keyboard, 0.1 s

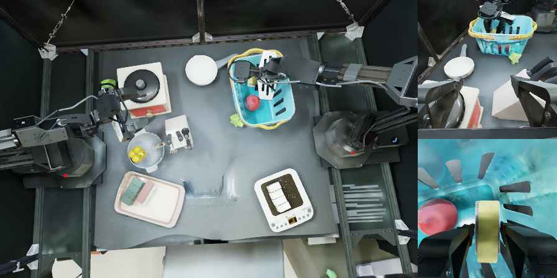R 168 840 375, -16 96 24, 9 -23 97, 32. L -181 708 237, 83 40 39, 39 7 -92, 64. Camera 908, -1 98 20, 100 1 0

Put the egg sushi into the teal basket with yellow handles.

R> f3 x11
